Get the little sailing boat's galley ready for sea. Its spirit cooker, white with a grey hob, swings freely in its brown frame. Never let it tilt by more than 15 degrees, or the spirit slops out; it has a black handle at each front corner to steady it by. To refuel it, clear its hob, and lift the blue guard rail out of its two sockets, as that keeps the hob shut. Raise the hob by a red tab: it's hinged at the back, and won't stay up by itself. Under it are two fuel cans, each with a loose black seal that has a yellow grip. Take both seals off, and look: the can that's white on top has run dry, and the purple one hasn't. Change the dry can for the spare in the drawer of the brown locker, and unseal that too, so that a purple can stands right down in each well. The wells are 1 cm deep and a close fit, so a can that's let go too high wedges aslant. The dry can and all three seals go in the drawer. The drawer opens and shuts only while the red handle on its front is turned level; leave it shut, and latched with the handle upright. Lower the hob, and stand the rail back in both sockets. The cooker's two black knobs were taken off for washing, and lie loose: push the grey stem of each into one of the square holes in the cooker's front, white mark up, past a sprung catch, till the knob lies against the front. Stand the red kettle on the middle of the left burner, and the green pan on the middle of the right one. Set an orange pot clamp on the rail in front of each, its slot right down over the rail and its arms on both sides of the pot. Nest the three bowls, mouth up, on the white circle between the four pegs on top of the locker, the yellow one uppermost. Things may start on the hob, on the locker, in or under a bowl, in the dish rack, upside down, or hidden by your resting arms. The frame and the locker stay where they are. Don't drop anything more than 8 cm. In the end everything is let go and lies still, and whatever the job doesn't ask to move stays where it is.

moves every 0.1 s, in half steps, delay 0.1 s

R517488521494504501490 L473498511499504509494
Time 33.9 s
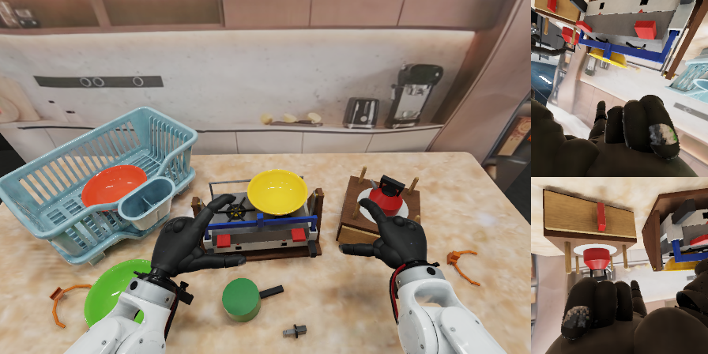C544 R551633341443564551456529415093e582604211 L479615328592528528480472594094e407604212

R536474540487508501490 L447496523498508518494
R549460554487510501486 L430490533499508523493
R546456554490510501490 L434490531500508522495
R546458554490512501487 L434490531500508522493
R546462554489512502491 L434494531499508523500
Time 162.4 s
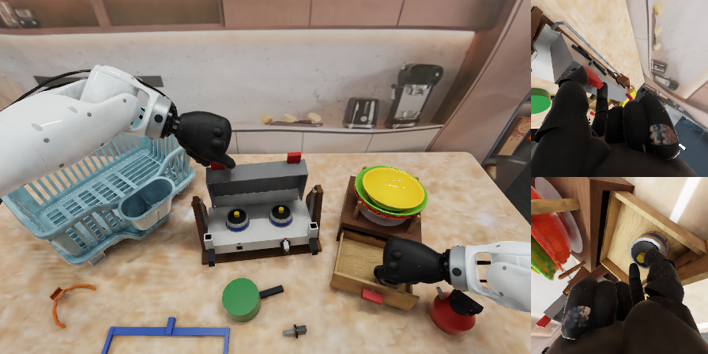C544 R570655329506599513586502449027e616560245 L470604368499599515599500512027e399556287

R501506496498500499489
R499504494
R499504494
R499504494
R501504496
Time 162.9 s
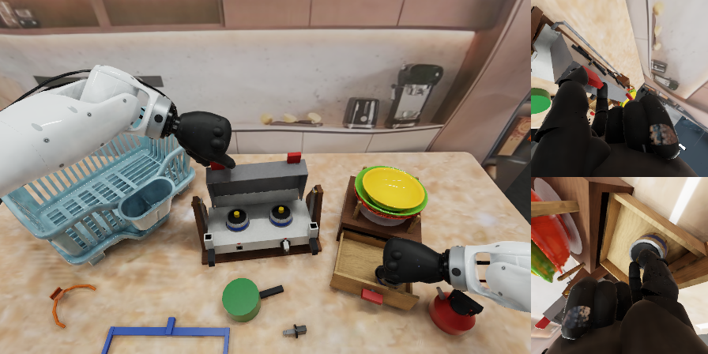C544 R570656328506599513586502449015e616560245 L470604368499599515599500512027e399556287

R499502494499500502495
R498500496500500500495
R498488496
R497476493
R494460487
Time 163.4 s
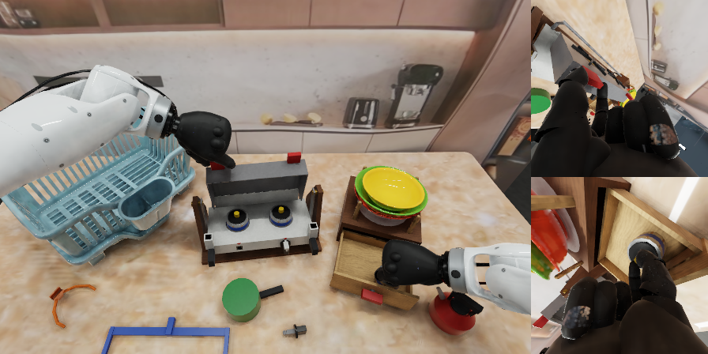C544 R569655326506599512586501450011e617559244 L470604368499599515599500512027e399556287

R488446482
R491462489
R496484499
R501496503
R502496504
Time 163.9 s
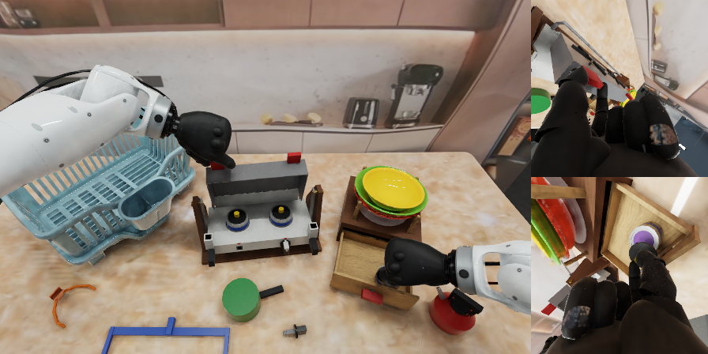C544 R567648324506599512586501450011e618555241 L470604368499599515599500512027e399556287

R502496504
R503496502
R502498501
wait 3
R511510527500504512500
R524520551497508522500
R533522555498510518500
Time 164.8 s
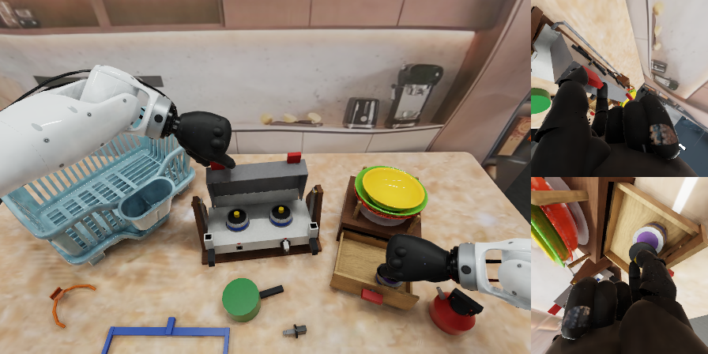C544 R569649329497599512585508448011e617558243 L470604368499599515599500512027e399556287

R534524551497508515500
R527524546499508516500
R526522541498508513500
R520518528499506509500
R510522514
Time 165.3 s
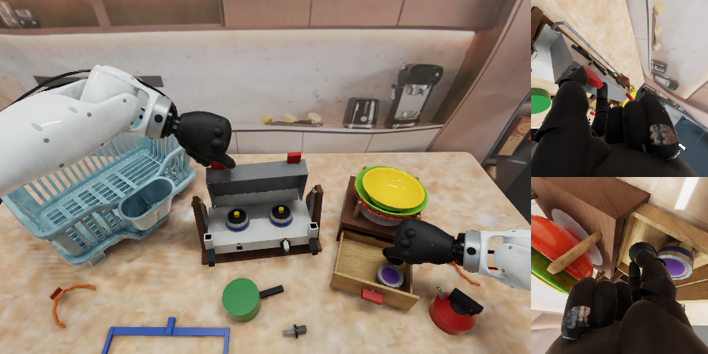C544 R575654339485598511580518442011e613566251 L470604368499599515599500512027e399556287

R504524505
R500526500
R502524497
R502520497
R502520497
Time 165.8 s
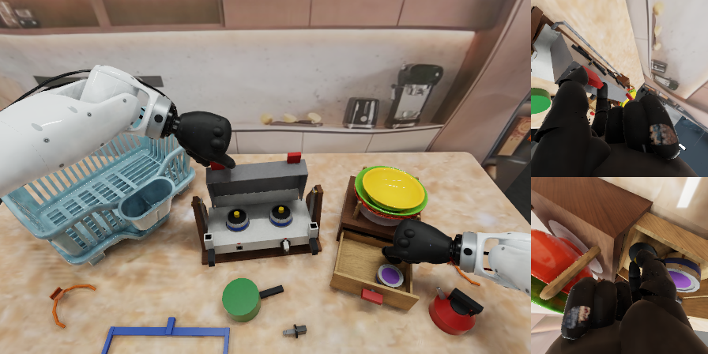C544 R576658341485598511579519442011e610569254 L470604368499599515599500512027e399556287

R499520497
R499520494
R499514494499500502516
R499510494499500502516
R501508496498500499506
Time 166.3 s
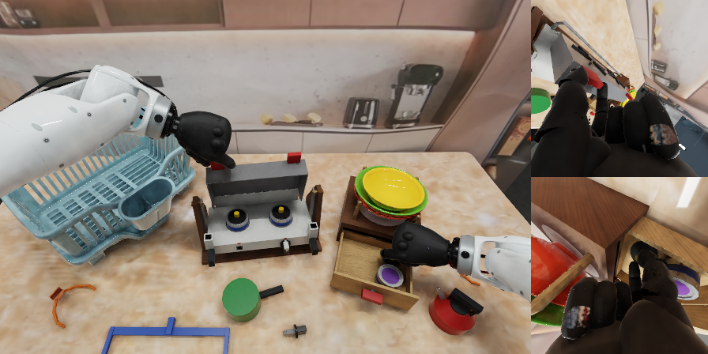C544 R576661341484598511579519442018e609570255 L470604368499599515599500512027e399556287

R498506496
R498504496
R498504496
R499504497
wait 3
R506466494
R511432491
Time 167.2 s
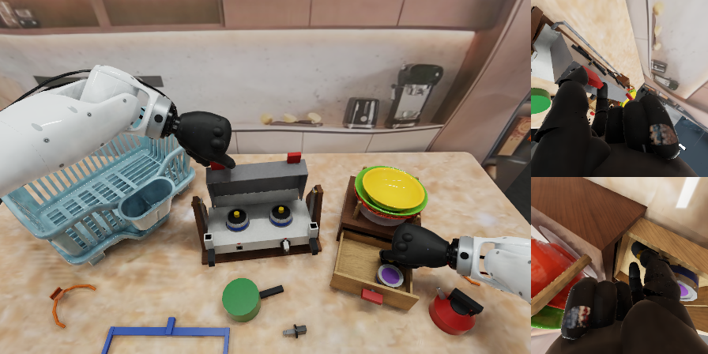C544 R575660339485598509579518442019e610568253 L470604368499599515599500512027e399556287

R495414489508496498500
R468416486517490497500
R437428483520484494500
R423438486523484491500
R417458503515488491500
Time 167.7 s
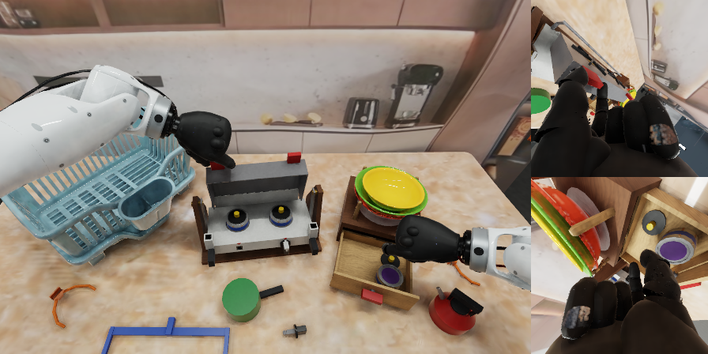C544 R567642335489597521585520451019e616560246 L470604368499599515599500512027e399556287

R422474516510490492500
R432482523506492494500
R435486526504494493500
R434488531505494492500
R430488530504494493500
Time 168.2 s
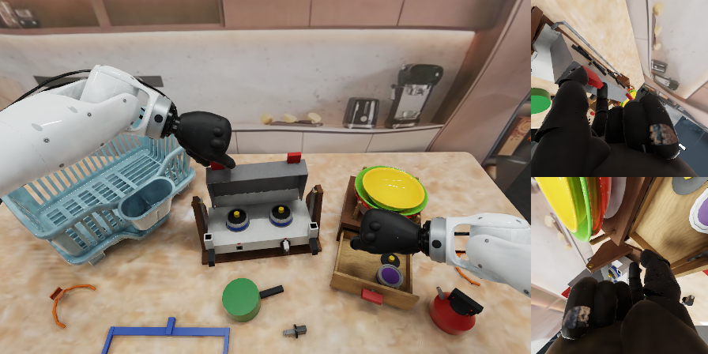C544 R550640340496597525589515457019e614562250 L470604368499599515599500512027e399556287

R433488530504496493500
R431488531504494493500e475532531
R431488529504494493500e472532535
R431490531504496493500
R434494531504496491500
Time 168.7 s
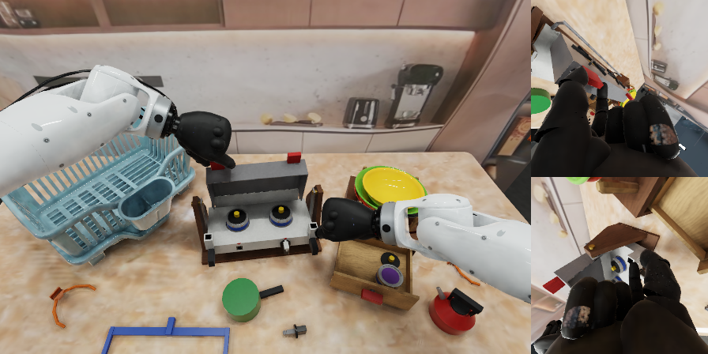C544 R533639347502596527592509462019e607568260 L470604368499599515599500512027e399556287

R434492531504496493500
R435492529504494493500
R438494529504494491500
R441492528503496492500
R464494519
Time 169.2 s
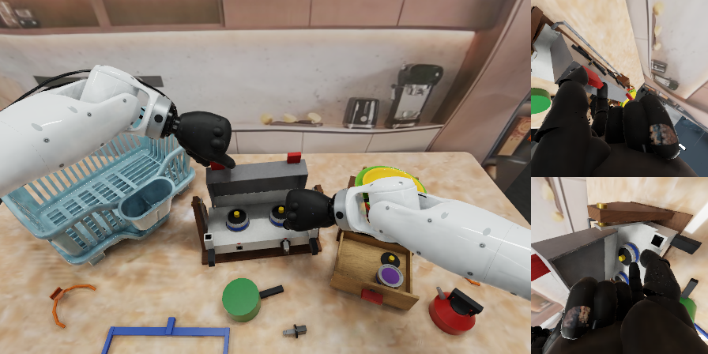C544 R516638354508595530594503466019e598573270 L470604368499599515599500512027e399556287

R473496516502498497500
R475498517503498495500
R468494515
R477496513502500497500
R485498512
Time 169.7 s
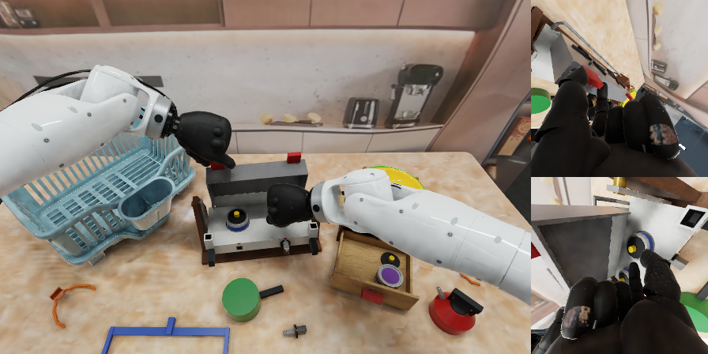C544 R509637357510594532595501467019e593574275 L470604368499599515599500512027e399556287

R485496509501498498500
R489496509501498496500
R487496508
R486496510e487508506
R490498508
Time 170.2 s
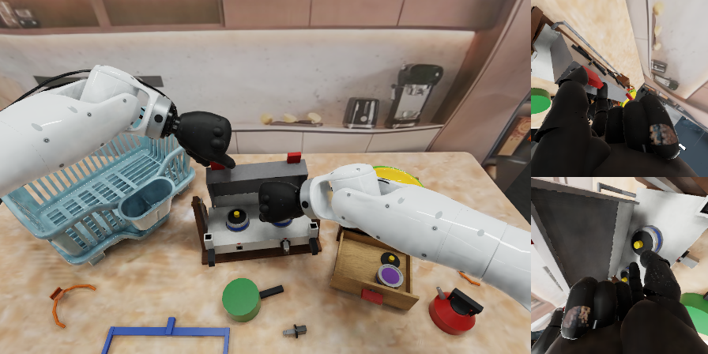C544 R506637358512594532595498469019e589575277 L470604368499599515599500512027e399556287

R494498506
hold
hold
R501498503
R501498503
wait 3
R506518513
R510538525497500498500
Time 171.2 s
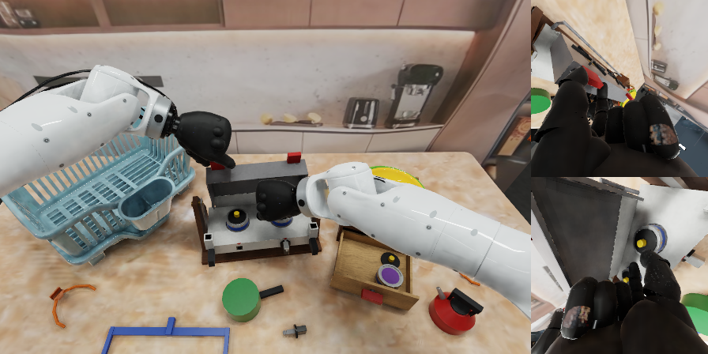C544 R505637360511594533595499469019e587576278 L470604368499599515599500512027e399556287

R512540522
R508530520
R505516515
R504508508
R502502504500500500491
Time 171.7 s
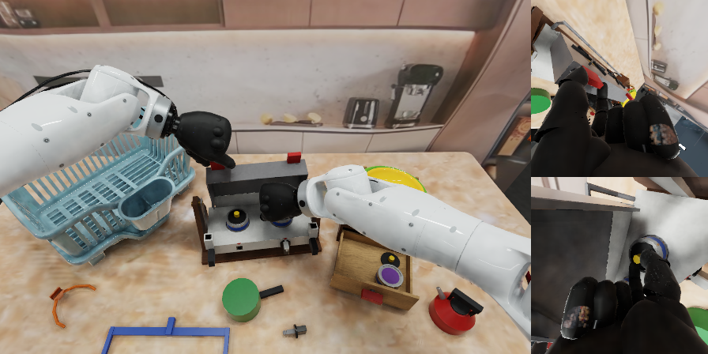C544 R507645364513594530595497468019e584577280 L470604368499599515599500512027e399556287

R501500503500500500491
hold
hold
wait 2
R498498499500500500496
R498498496
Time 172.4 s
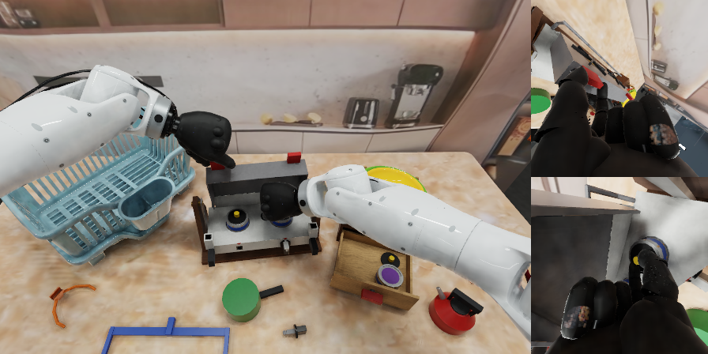C544 R507645365513594530595497468012e584577280 L470604368499599515599500512027e399556287

R497486493
R498476492
R494462480
R490452472
R492466480
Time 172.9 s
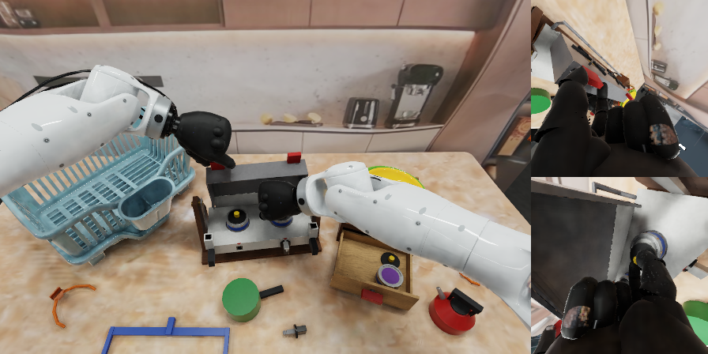C544 R506638361513594530595497468011e586576279 L470604368499599515599500512027e399556287

R497486493
R504500501
hold
hold
R530496491503500499500
R560492482
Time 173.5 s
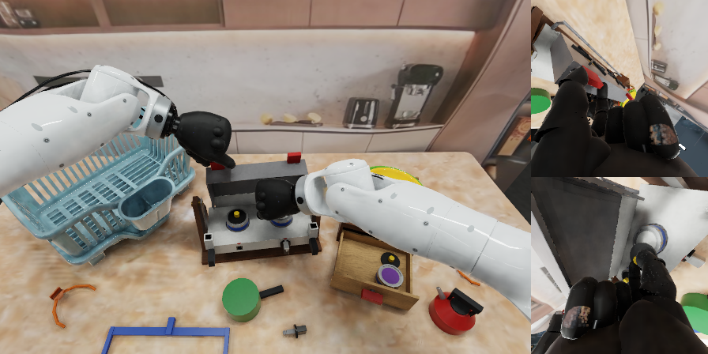C544 R506636359513594531595498469011e590574277 L470604368499599515599500512027e399556287

R570492477504498498500
R566490476506498499500
R564492475506498499500
R564494475
R564500475503498499500
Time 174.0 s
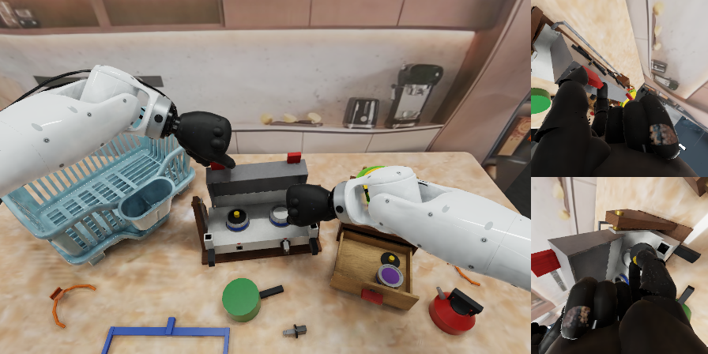C544 R525634354514593535595497469011e601570268 L470604368499599515599500512027e399556287

R566508476506498499500
R558512481
R553526482504498498500
R556536484507498497500
R553538482
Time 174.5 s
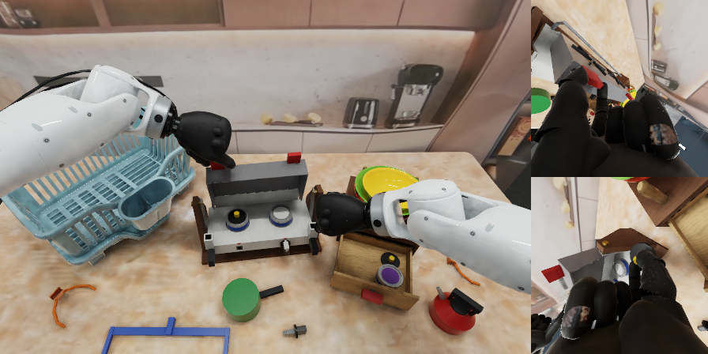C544 R539637350514590541596498471011e608566260 L470604368499599515599500512027e399556287

R548546489502500497500
R545554494506498499500
R549562491502500497500
R549560491502500497500
R539554495
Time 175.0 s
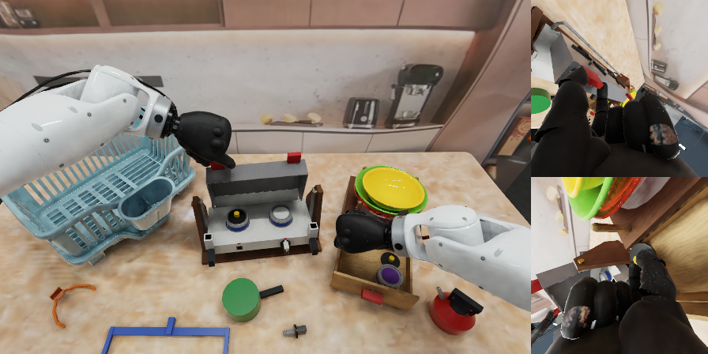C544 R551649349515588545596498472011e610568256 L470604368499599515599500512027e399556287

R532550492501500498500
R520540494e494520494
R511536495501500498500e492522497
R503528499
R501524498
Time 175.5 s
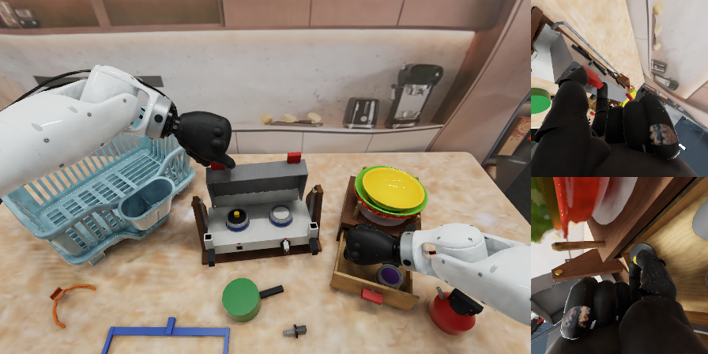C544 R556659348516587546596497472011e608571256 L470604368499599515599500512027e399556287

R501520498
R499518497
R498514496
R499514497
R499516497
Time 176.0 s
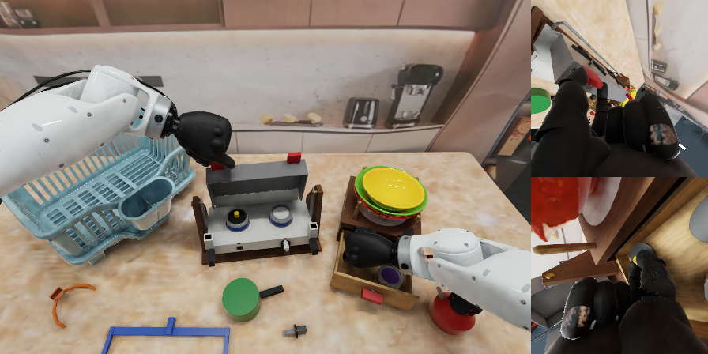C544 R557662348516587547596497472011e607573256 L470604368499599515599500512027e399556287

R498518496
R498514496500498500516
R498508496500498500516
R498504496498500499506
R498504496
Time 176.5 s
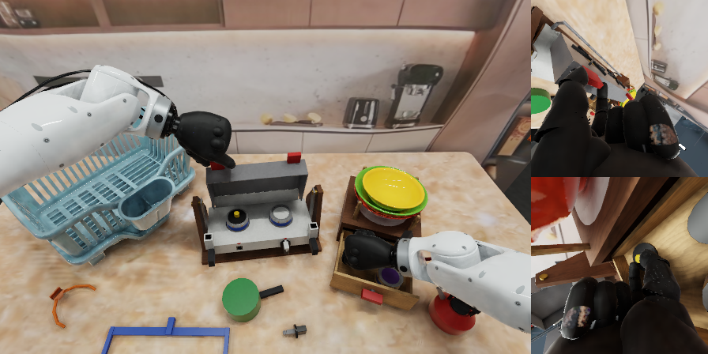C544 R557664348516587547596497472019e607573256 L470604368499599515599500512027e399556287

R498502496
R497502498
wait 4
R497466491
R493430481
R481410492501500503500
R464406500
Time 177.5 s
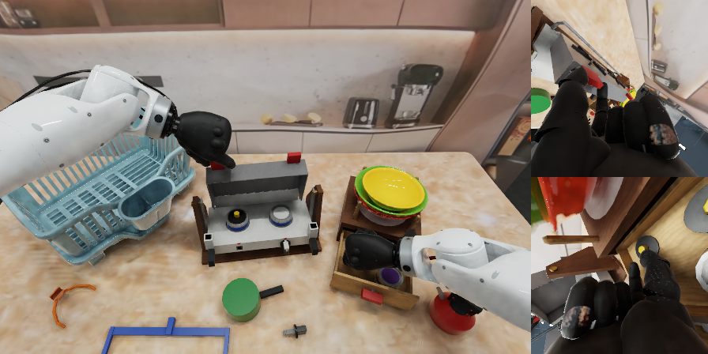C544 R555654345516588545596496472019e609570255 L470604368499599515599500512027e399556287

R442412508498500503500
R432420513496500502500
R425442515498500503500
R424466514498500503500
R436480510
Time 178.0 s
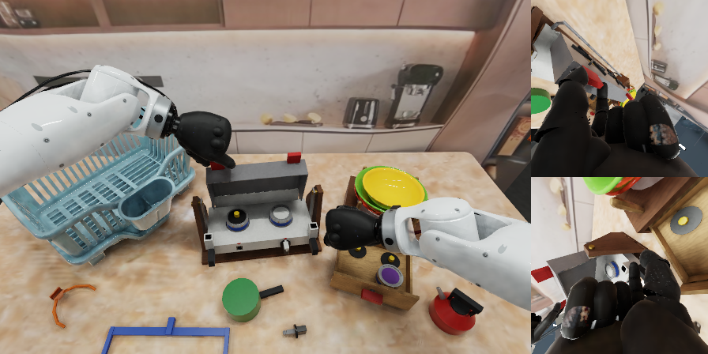C544 R538640346515590541596497471019e609568257 L470604368499599515599500512027e399556287

R435486512497500501500
R432492513497502501500
R428494515498502503500
R432496513496502502500e461534530
R432494515e457534529
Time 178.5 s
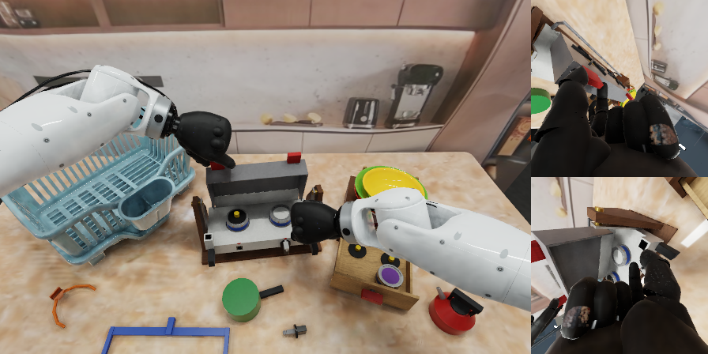C544 R520638348515592537596497471019e601573265 L470604368499599515599500512027e399556287

R432496513496502502500
R433498511
R431498514496502502500
R431496514
R432496515496502502500
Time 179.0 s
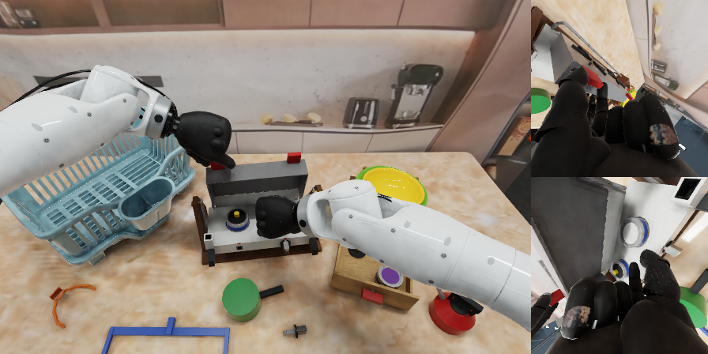C544 R502638351514593534595497470019e590580273 L470604368499599515599500512027e399556287

R434496514
R440496515497502501500
R463498509
R470498509497500501500
R472500510
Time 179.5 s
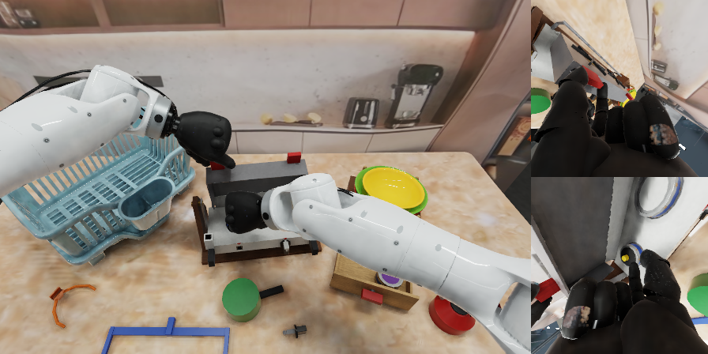C544 R488638352513594531595497470019e579583279 L470604368499599515599500512027e399556287

R470498509
R477500506497502501500
R482500505
R486498507
R488498507
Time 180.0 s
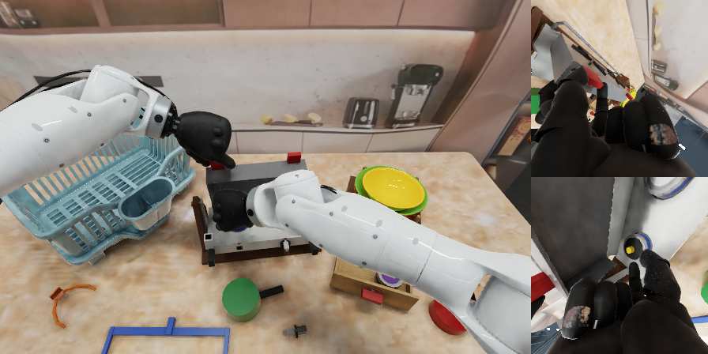C544 R482638353512595529595497469019e573584281 L470604368499599515599500512027e399556287

R488498507
R488498507
R489498505
R495500504
hold
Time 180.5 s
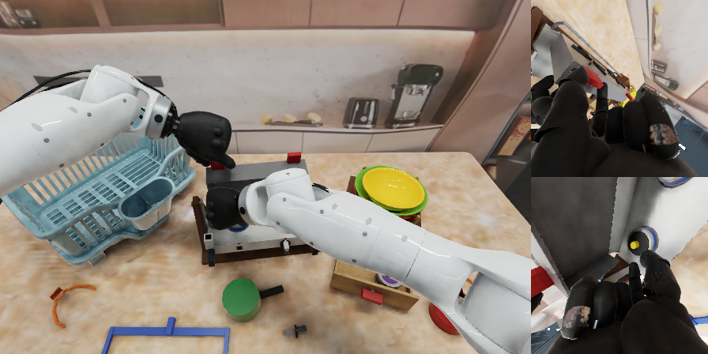C544 R478638354512595529595497469019e571584282 L470604368499599515599500512027e399556287

R502500504
R502498504
R502498504
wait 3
R501516517499502502500
R500534533501502503500
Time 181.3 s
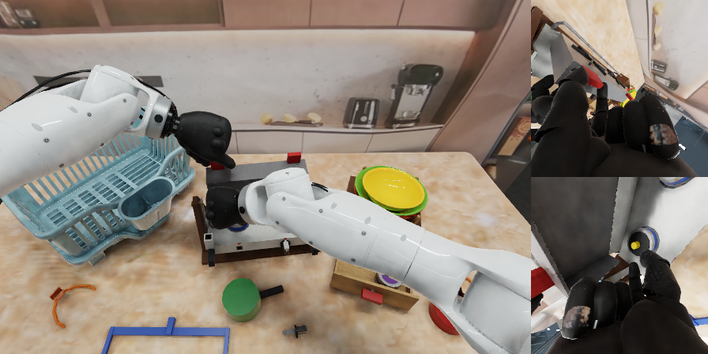C544 R478638355512595529595498469019e569584282 L470604368499599515599500512027e399556287

R501536534
R502530526
R501516517
R502508508
R501502503500500500492
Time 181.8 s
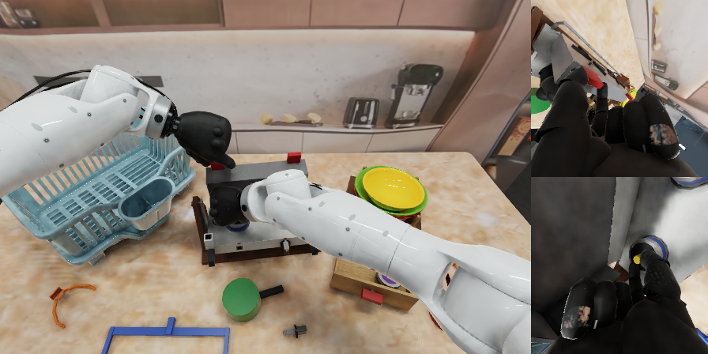C544 R479645361512595529595498468019e565584284 L470604368499599515599500512027e399556287

R499500502500500500492
hold
hold
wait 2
R499500497500500500495
R498500496500500500495
